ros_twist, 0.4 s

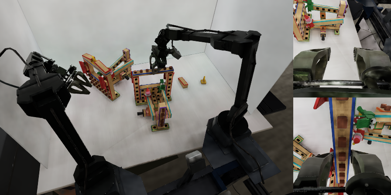R 416 -102 228, 7 26 -96, -98 21 -1, 31. L 327 235 312, -38 -69 -62, -92 30 24, 44. Camera -220 190 828, 60 -24 -76, -38 -92 -1

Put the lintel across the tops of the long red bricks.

right_twist: {linear: {x: 0.013, y: 0.006, z: 0.027}, angular: {x: 0.02, y: -0.05, z: -0.03}}
right_gripper: {position: 0.044}
left_twist: {linear: {x: 0.000, y: 0.000, z: 0.000}, angular: {x: 0.00, y: 0.00, z: 0.00}}
left_gripper: {position: 0.044}
